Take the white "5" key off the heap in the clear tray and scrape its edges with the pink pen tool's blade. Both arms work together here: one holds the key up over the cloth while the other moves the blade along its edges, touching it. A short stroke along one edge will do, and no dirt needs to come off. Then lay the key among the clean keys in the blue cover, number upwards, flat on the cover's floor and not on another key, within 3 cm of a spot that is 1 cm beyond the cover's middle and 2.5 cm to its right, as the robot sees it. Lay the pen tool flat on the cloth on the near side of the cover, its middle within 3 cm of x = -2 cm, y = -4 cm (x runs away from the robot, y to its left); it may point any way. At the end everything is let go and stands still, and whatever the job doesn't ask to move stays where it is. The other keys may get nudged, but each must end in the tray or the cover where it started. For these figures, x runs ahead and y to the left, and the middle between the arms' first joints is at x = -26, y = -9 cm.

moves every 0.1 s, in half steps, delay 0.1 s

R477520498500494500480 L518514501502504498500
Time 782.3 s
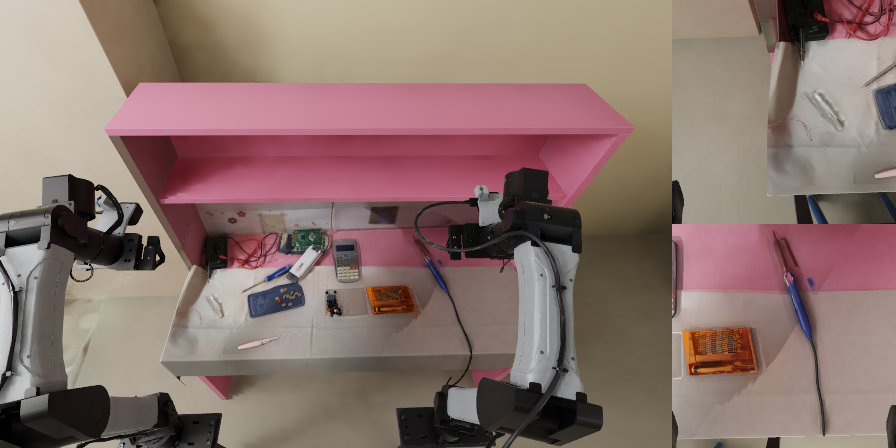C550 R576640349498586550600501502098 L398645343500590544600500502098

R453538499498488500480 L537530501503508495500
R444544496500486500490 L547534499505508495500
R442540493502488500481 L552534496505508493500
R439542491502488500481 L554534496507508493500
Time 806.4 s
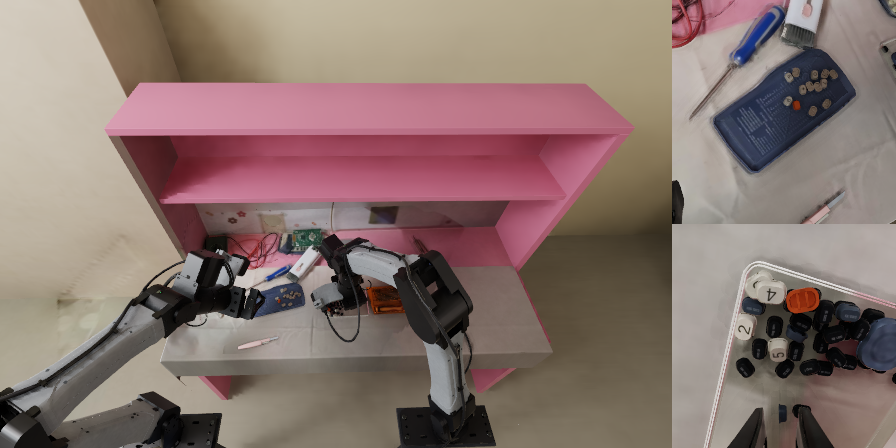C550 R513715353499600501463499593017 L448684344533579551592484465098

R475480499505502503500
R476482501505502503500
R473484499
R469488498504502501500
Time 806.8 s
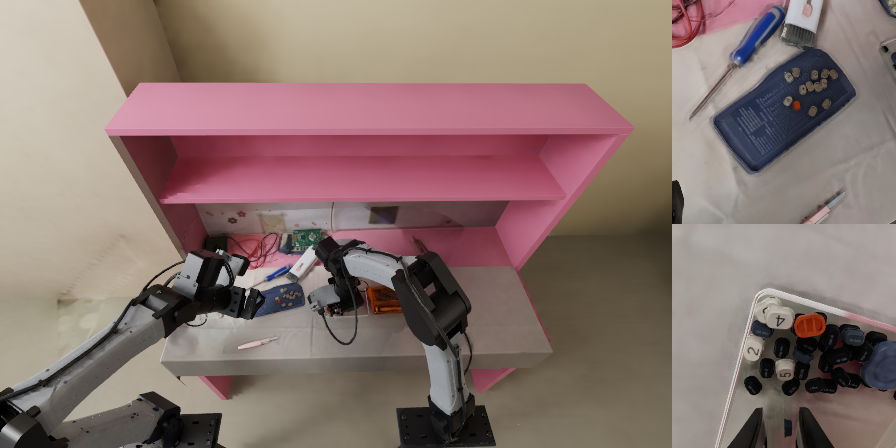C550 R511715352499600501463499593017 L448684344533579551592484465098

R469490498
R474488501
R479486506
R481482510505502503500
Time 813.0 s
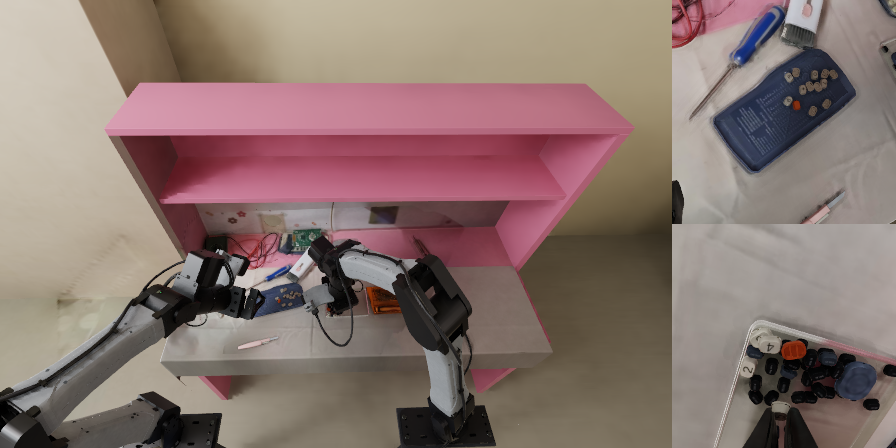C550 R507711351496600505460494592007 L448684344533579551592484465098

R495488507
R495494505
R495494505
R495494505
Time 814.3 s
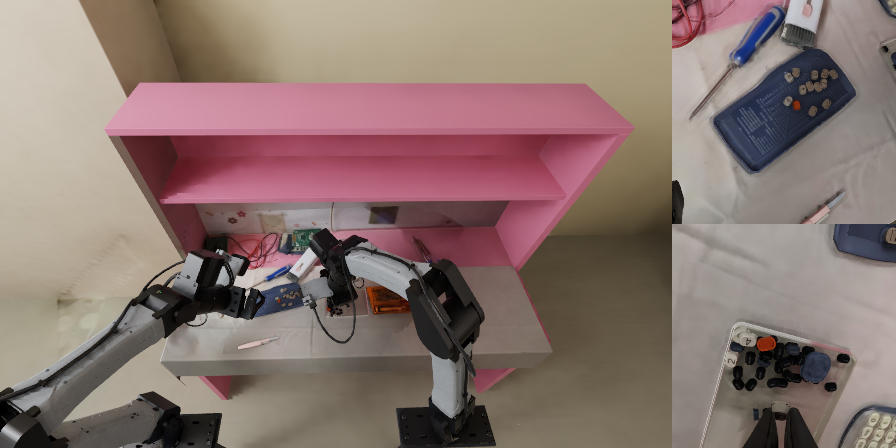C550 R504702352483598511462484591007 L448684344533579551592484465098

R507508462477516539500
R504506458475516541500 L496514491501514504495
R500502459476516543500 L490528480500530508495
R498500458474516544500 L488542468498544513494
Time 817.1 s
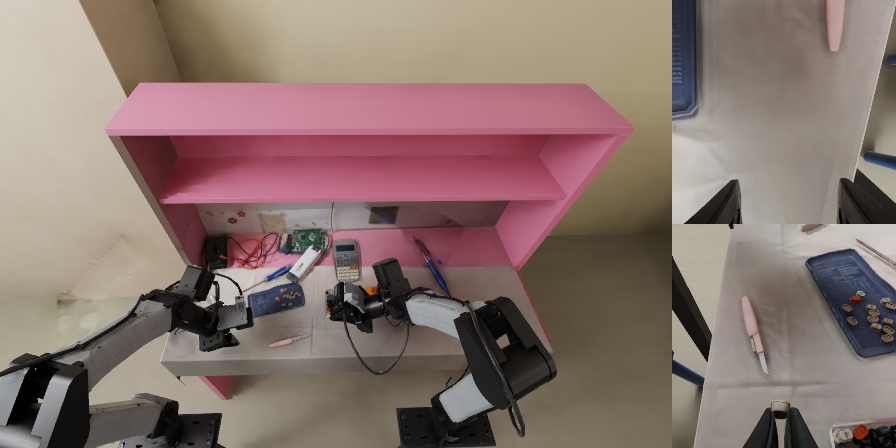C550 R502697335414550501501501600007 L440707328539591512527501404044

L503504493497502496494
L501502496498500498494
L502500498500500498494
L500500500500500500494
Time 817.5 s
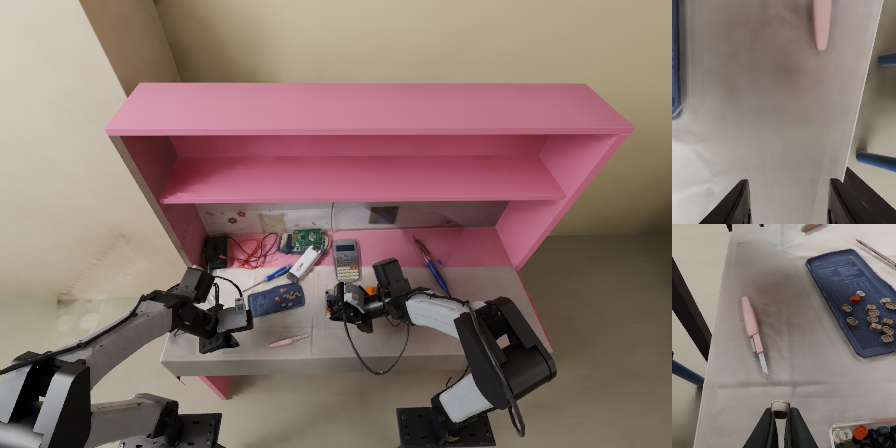C550 R502697335414550501501501600007 L440708327541591510526499403034

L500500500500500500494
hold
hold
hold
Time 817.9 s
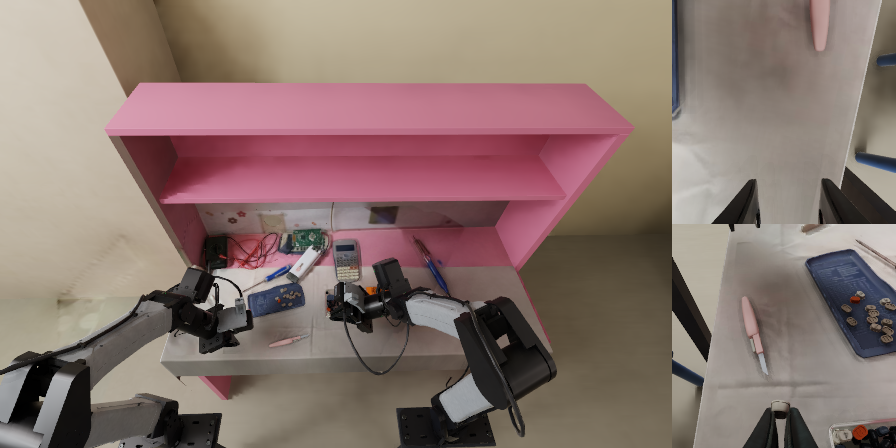C550 R502697335414550501501501600007 L440708326541591510526499403029

hold
L527498501
L555498500
L547498503
L544496506500492502500
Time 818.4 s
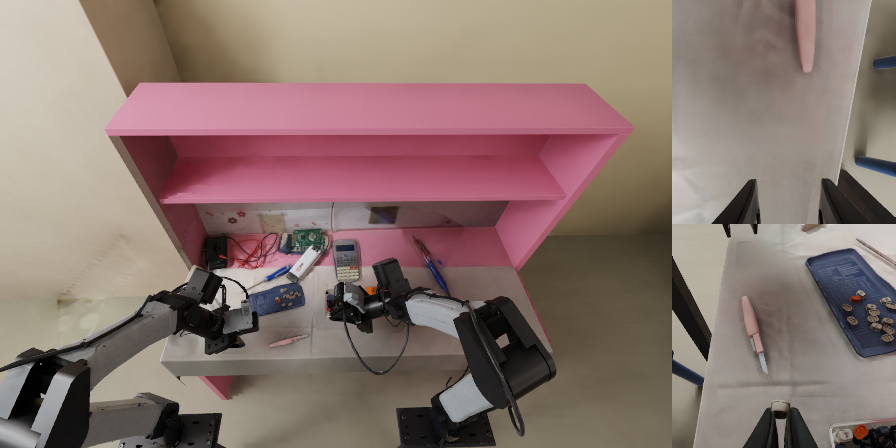C550 R502697335414550501501501600007 L445708325542590508523498403029

L543494512503492504500
L549492513503492504500
L532490518502492502500
L531484525506490501500
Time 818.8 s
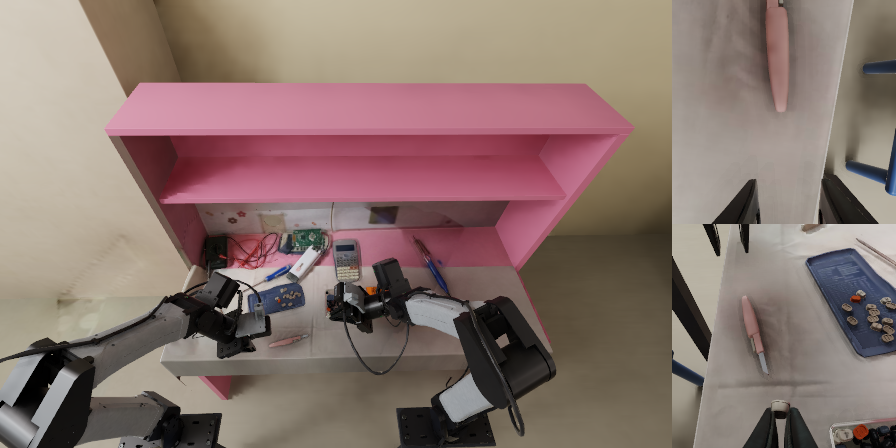C550 R502697335414550501501501600007 L451710323541591505522496403029

L532482527508492500500
L533482526508494500500
L530482527508494500500
L530482527510494500500
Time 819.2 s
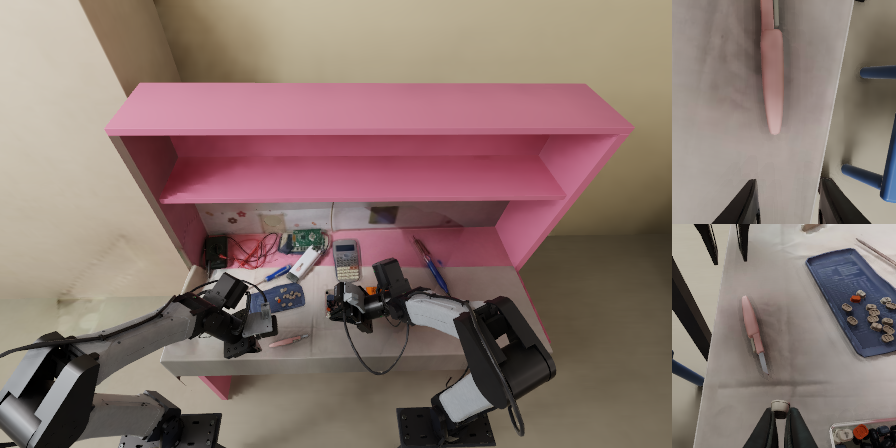C550 R502697335414550501501501600007 L455710323541591505524495403029

L529482525510494500500
L529482525508494500500
L527482525508494499500
L521482526510496498500
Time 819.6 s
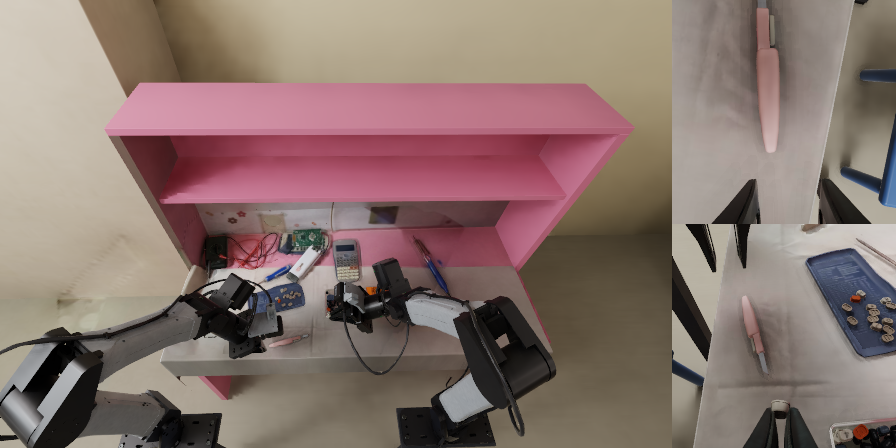C550 R502697335414550501501501600007 L458710323540591505524495403029

L517482525510496498500
L515482526510496498500
L515482524510496500500
L513482524510496500500
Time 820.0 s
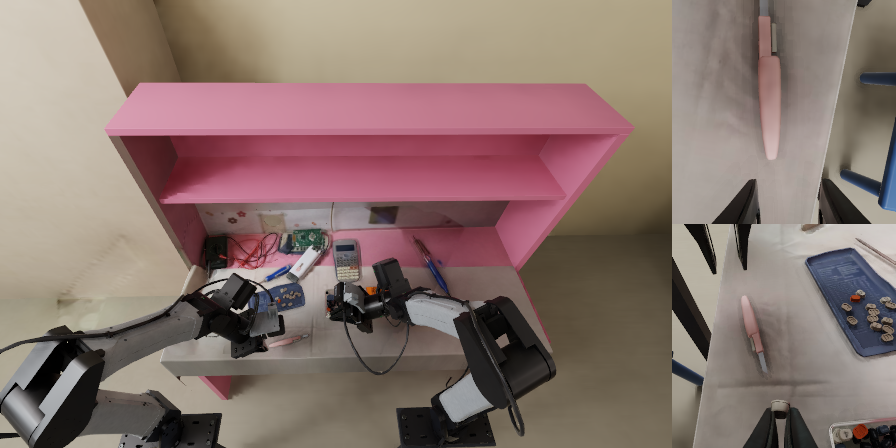C550 R502697335414551501501501600007 L458710323540591506524495403029

L513482524510496498500
L510484520508498499500
L506492511
L503496506
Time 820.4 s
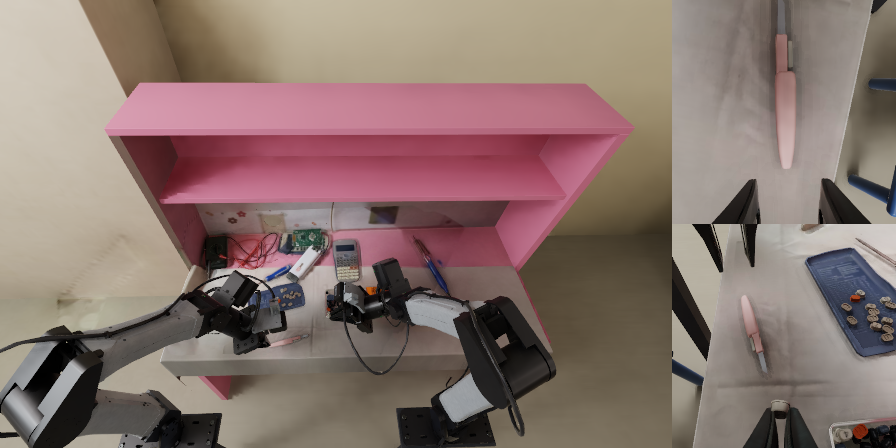C550 R502697335414551501501501600007 L460708326541591509525499403029

hold
hold
hold
L519516505
L534530508
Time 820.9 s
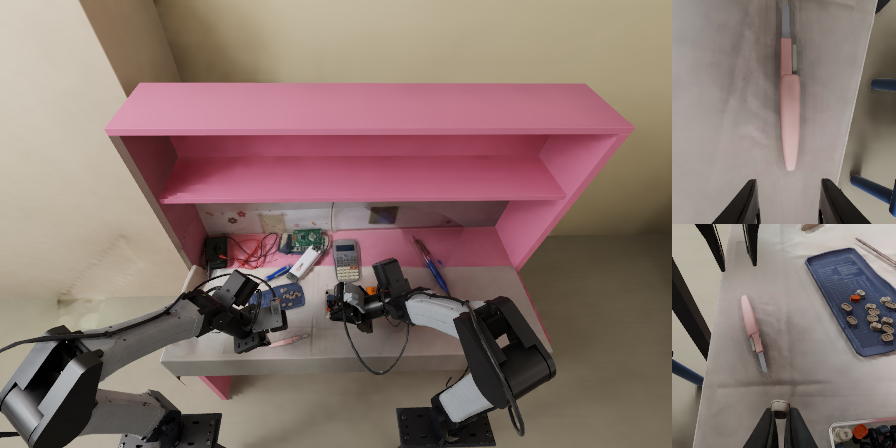C550 R502697335414551501501501600007 L461708327541591510525500403029

L537538503
L520526500
L514522501
L515520503
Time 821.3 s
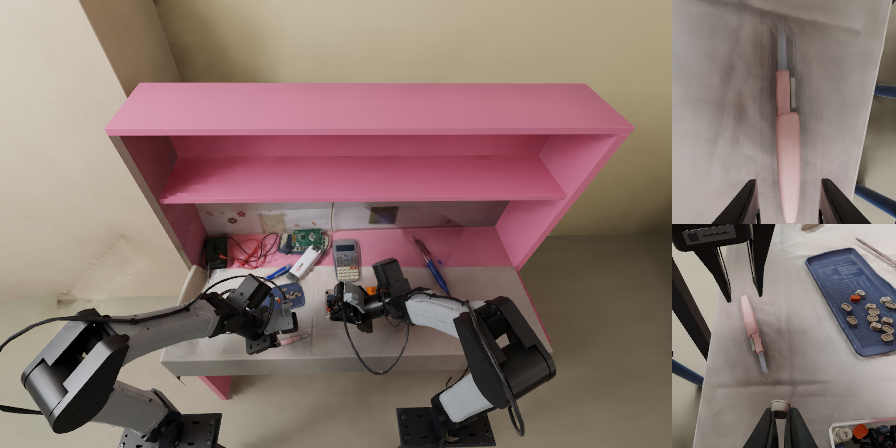C550 R502697335414551501501501600007 L466713328541591510525500403029

L514522501
L512520500
L510518500
L506514501
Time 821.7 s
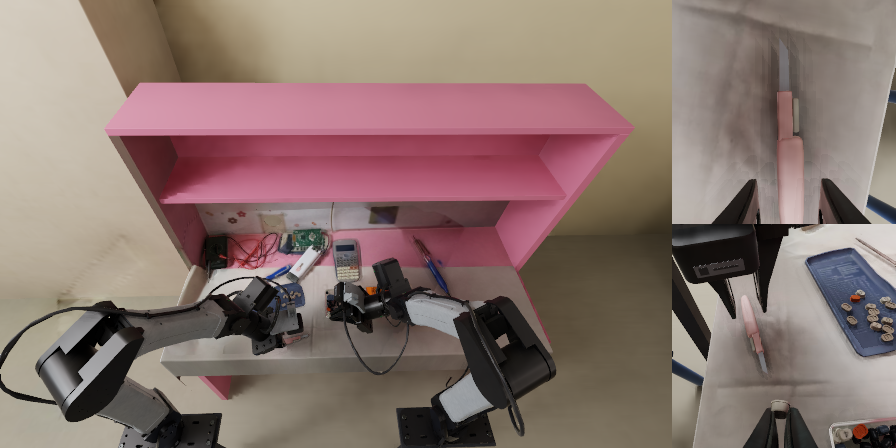C550 R502697335414551501501501600007 L469716328541591510525500403029

L502514500
L500514500
L498518498
L495518495
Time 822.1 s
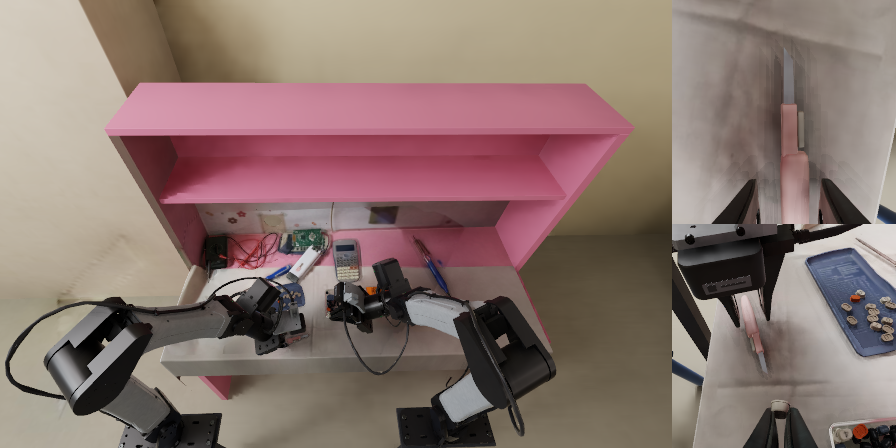C550 R502697335414551501501501600007 L470717329542590511525500403029

L492516491
L492512489
L490512490
L490512490
L490512490
L490512490
L490512490
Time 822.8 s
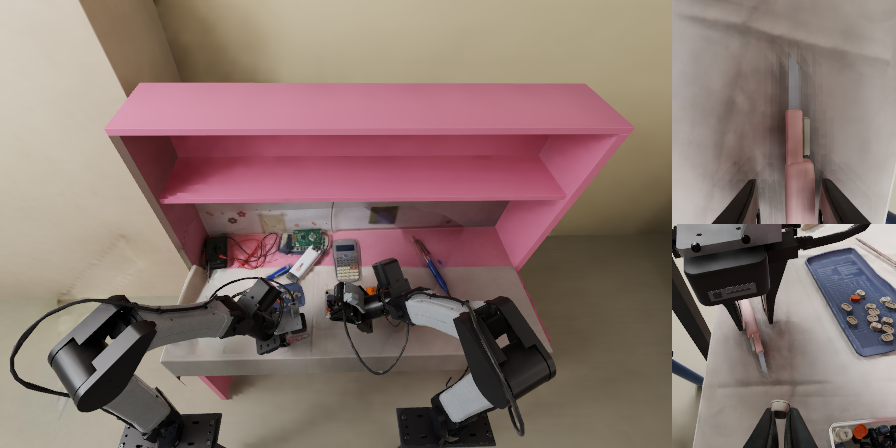C550 R502697335414551501501501600007 L471718330542590511525500403029

L492508491
L495506495
L495504495
L495504495
L495504495
L495504495
L495504495
L495504495
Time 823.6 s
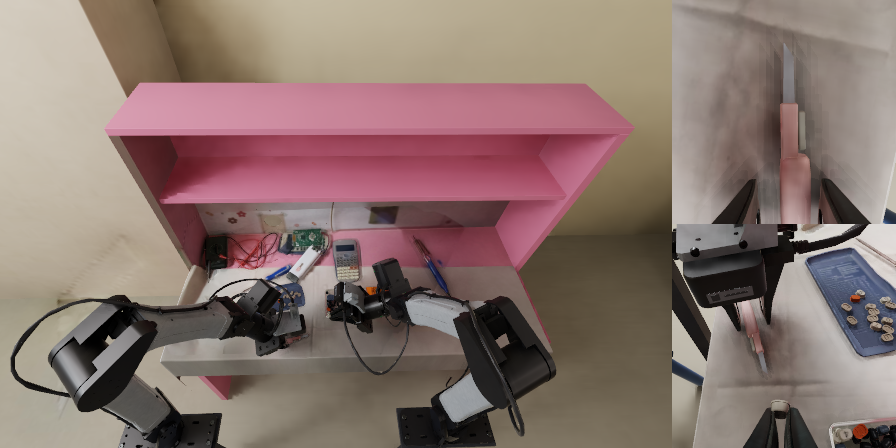C550 R502697335414551501501501600007 L470719329541590511525500403029

L495504495
L495504495
L497504494
L497504494
L497504496498500502491
L497504496498500502491
L497502496498500500484
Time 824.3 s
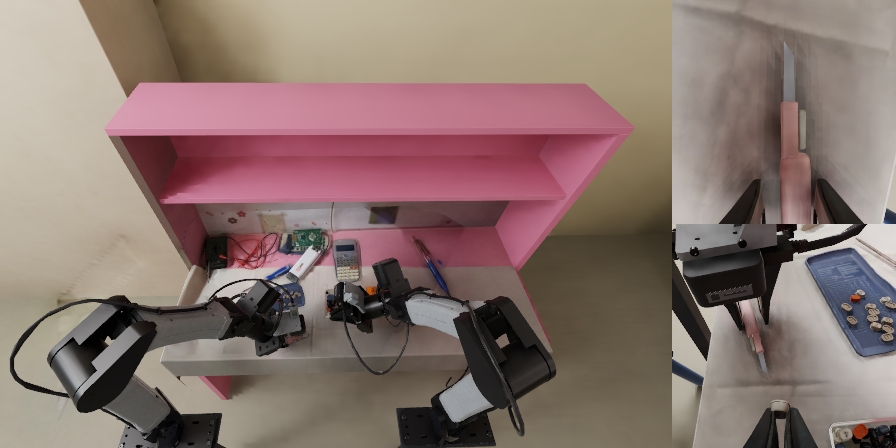C550 R502697335414551501501501600007 L470719329541590511525500403023

L500502498498500500486
L500502498498500500492
L500502498498502500495
L500502498498500500495
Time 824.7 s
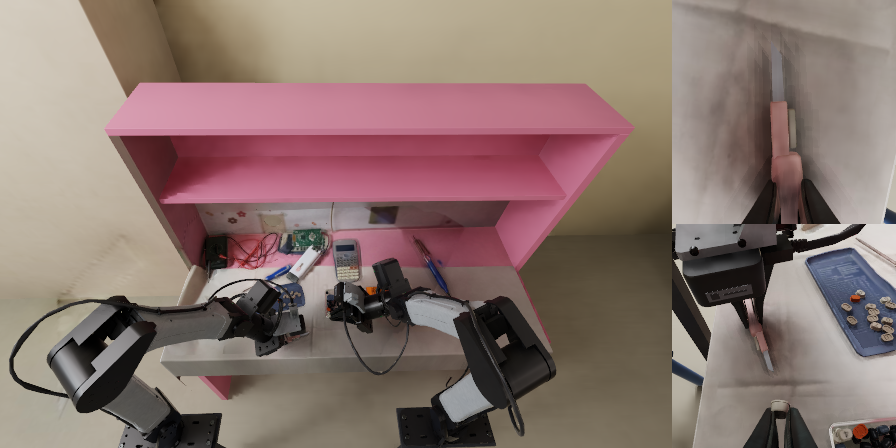C550 R502697335414551501501501600007 L470719329541590511525500403011

L502502498498502500495
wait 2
L507478505505500495490
L512456512512500490490
L518442519513504481490
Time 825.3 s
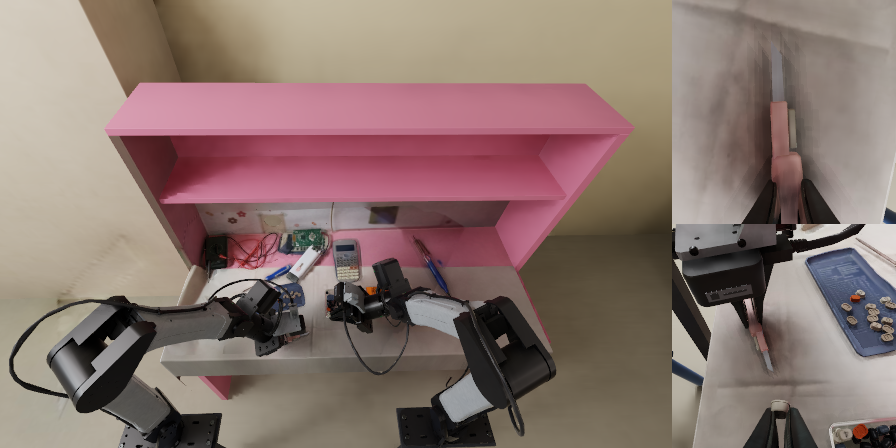C550 R502697335414551501501501600007 L470719329541591511525500403011

L528428529515506471490
L540428537506512458490
L545430542499518451490
L553432545494522444490
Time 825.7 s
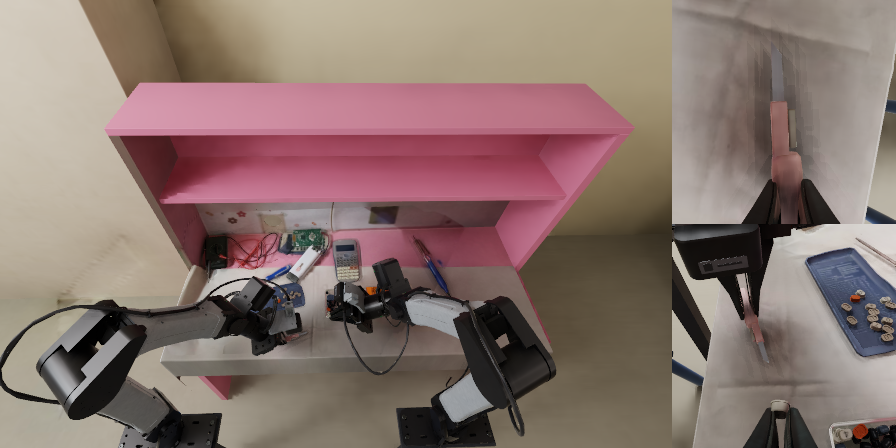C550 R502697335414551501501501600007 L469716329548588508524495403011

L560432546493526440490
L559430544492528438490
L559426544494528438490
L557426544494528436490
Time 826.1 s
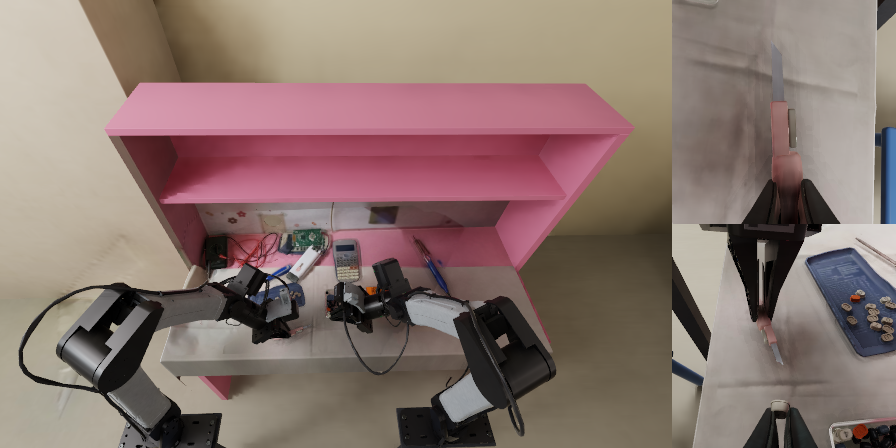C550 R502697335414551501501501600007 L473714332565575493515478404011

L555426543494528436490
L551426543494528438490
L547426542499526439490
L540430541506520448490
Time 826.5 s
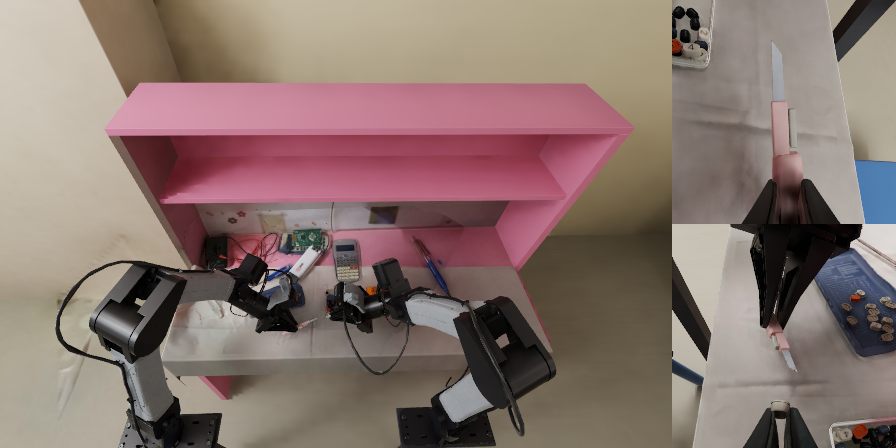C550 R502697335414551501501501600007 L479711335579556476499462407011

L538436538509516451490
L535440534508514456490
L530450527511510463490
L524458522515504471490
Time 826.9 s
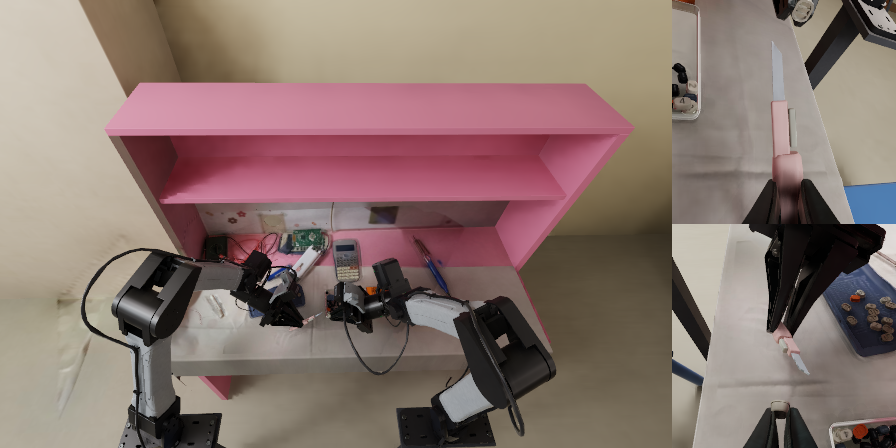C550 R502697335414551501501501600007 L483708336585540466484457411011

L521462516516502479490
L518468509511502484490
L512468508508500488490
L514466512508500488490
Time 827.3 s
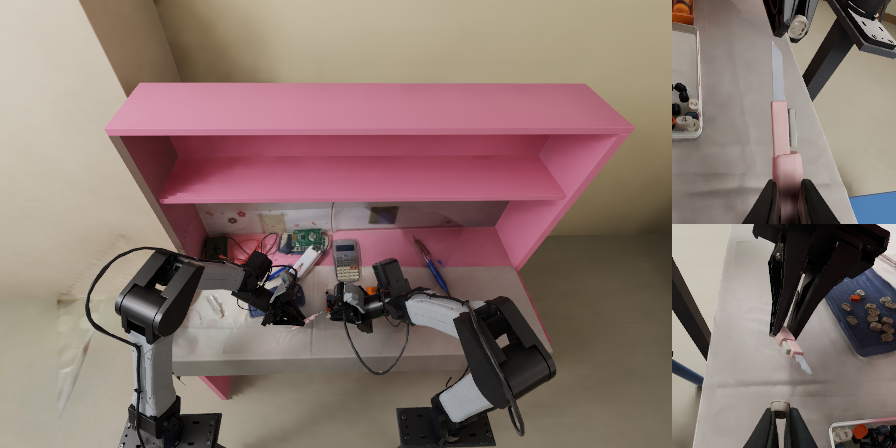C550 R502697335414551501501501600007 L484707337587537467482461410011

L514466512510500488490
L514464512510502488490
L512464512510502488490
L512466512510502490490
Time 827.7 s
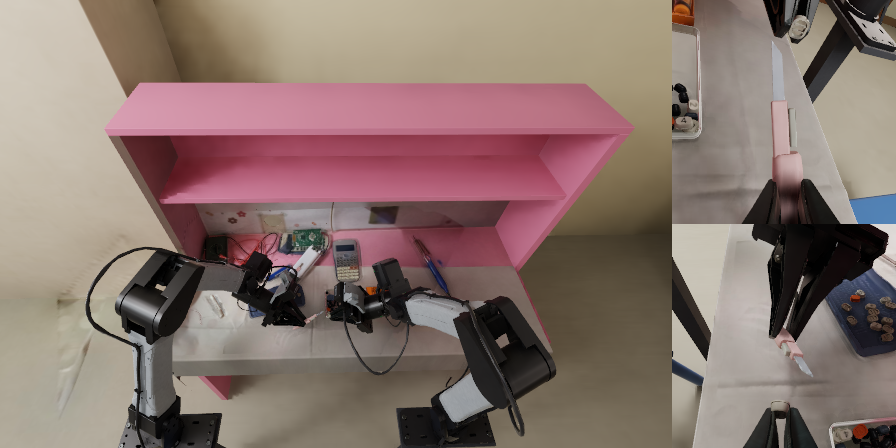C550 R502697335414551501501501600007 L484707336588535467482460410011

L509468513511502492490
L509474513509500494490
L507484513507500497490
L503492507
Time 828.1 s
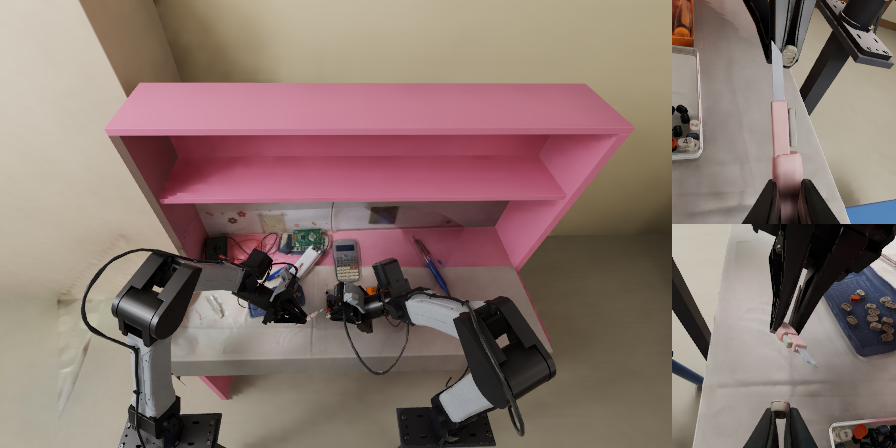C550 R502697335414551501501501600007 L485704337588534468481464409011

L501498506
hold
hold
hold
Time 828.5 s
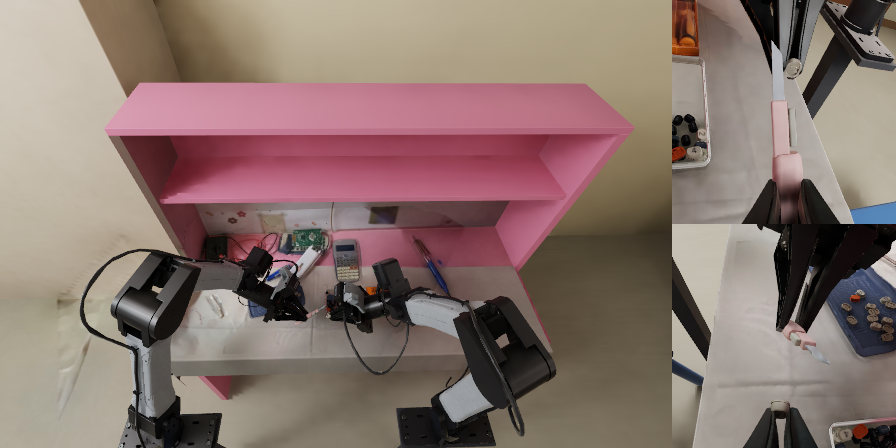C550 R502697335414551501501501600007 L486703338589533468480465408011

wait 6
L506506491
L512506486
L512508477
L505512473493498503490
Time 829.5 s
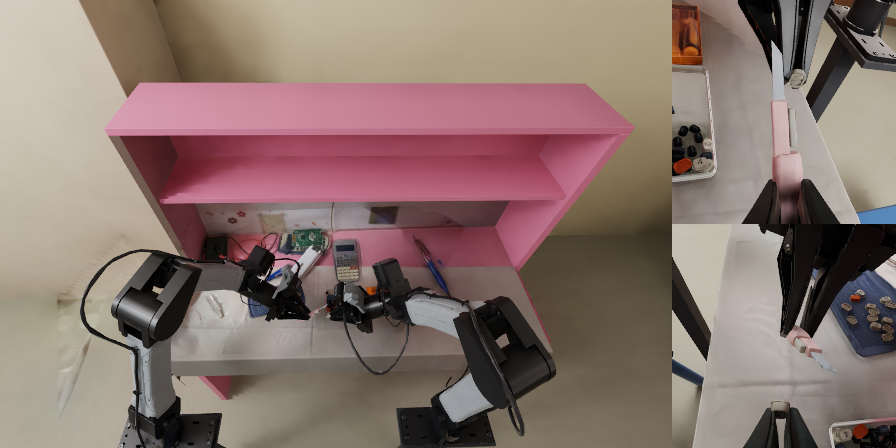C550 R502697335414551501501501600007 L488702339589533469479469407011

L501514475493498505490
L503516475491498506490
L503516475493498505490
L504518479493498505490
